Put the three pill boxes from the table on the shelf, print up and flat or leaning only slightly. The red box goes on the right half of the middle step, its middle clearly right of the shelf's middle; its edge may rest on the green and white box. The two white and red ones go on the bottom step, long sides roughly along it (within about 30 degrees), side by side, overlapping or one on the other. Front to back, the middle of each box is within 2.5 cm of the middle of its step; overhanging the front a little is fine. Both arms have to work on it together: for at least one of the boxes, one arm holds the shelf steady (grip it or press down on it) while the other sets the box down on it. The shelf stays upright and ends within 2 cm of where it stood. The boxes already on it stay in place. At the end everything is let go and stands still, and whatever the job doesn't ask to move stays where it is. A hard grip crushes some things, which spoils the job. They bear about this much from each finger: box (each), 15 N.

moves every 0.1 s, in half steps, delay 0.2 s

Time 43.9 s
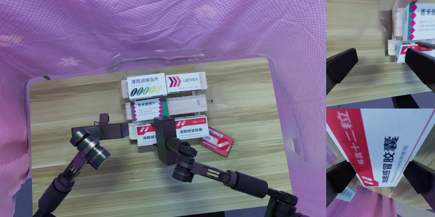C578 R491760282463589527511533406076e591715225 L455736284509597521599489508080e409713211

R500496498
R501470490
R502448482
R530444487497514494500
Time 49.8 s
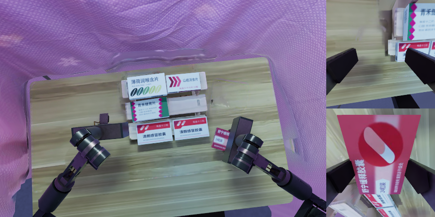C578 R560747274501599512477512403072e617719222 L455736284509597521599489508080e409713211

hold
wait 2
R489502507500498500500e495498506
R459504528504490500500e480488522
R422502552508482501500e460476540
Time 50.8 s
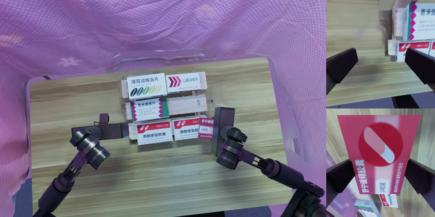C578 R542745286498598521493521402072e609713233 L455736284509597521599489508080e409713211

R420484556515480495500e451454541
R452488533508488497500e469470525
R482494514e487488509
R498498504
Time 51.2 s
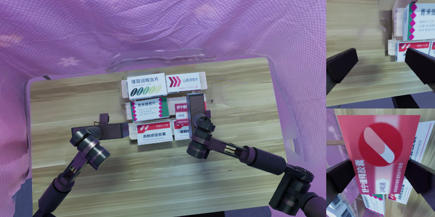C578 R524743300497595530509531405072e598704243 L455736284509597521599489508080e409713211

hold
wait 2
R499508508
R500518516
R500518518
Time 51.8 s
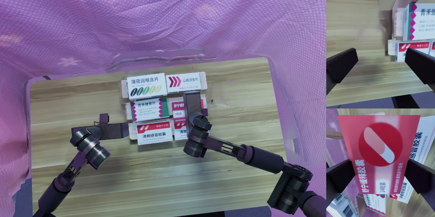C578 R522743301496595531510531406072e597702244 L455736284509597521599489508080e409713211

R501512512
R501506508
R499502506498498498509
R500500504498500498509e488502495
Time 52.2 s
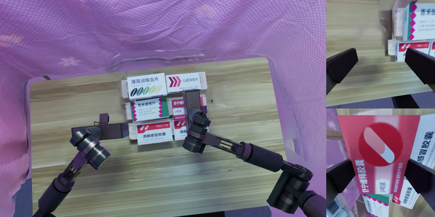C578 R522746304497595531510531406072e596702244 L455736284509597521599489508080e409713211

R498496502e491506493
R496494498
R501470490
R502448482
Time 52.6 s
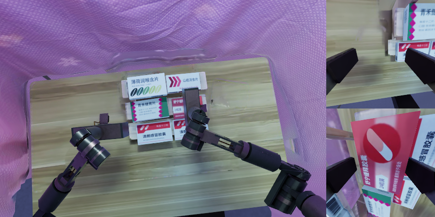C578 R522746304497595530511530405080e595702244 L455736284509597521599489508080e409713211

R519426470
R539414458
R543410454
R545410454
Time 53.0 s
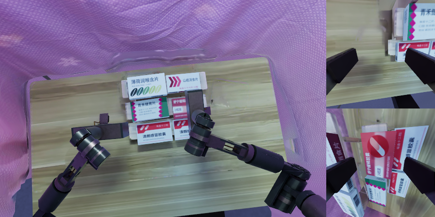C578 R526731298498595530511530405080e595701245 L455736284509597521599489508080e409713211

R525448474
R504486496
hold
hold
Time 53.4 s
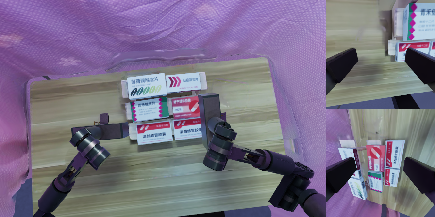C578 R532719292497595530511531405080e597701246 L455736284509597521599489508080e409713211

hold
hold
hold
hold
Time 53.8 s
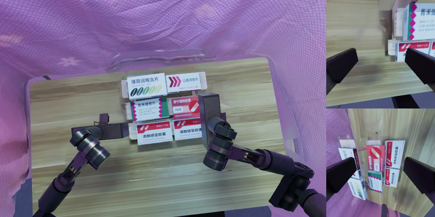C578 R532719292497595530511531405080e597701246 L455736284509597521599489508080e409713211

hold
hold
hold
hold
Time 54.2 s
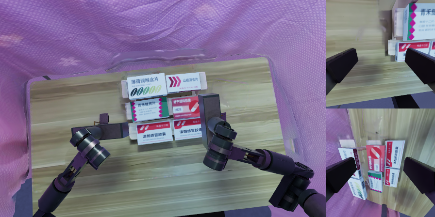C578 R532719292497595530511531405080e597701246 L455736284509597521599489508080e409713211

hold
hold
hold
hold
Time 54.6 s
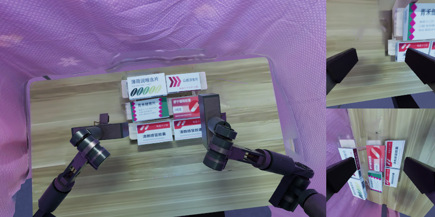C578 R532719292497595530511531405080e597701246 L455736284509597521599489508080e409713211

done
